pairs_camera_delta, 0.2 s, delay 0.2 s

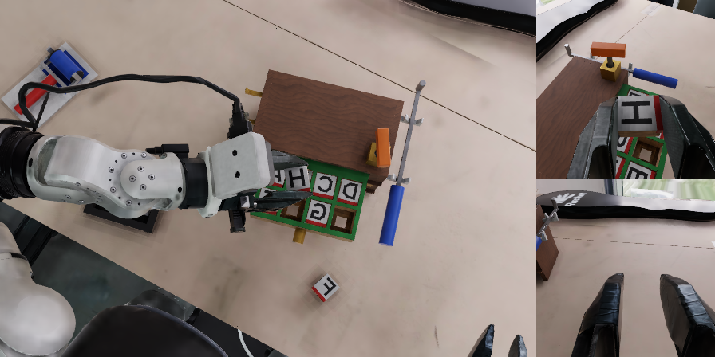R 252 177 671, 34 -86 38, 94 34 -7, 28. L 32 1 648, 91 -3 41, 13 97 -22, 27. Camera 832, 0 -19 -98

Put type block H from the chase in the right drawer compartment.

R: position x=+0 y=+0 z=+0 grip=+1 | L: position x=+42 y=+24 z=+22 rotation rx=+1.3 ry=-1.7 rz=+15.9 grip=-27
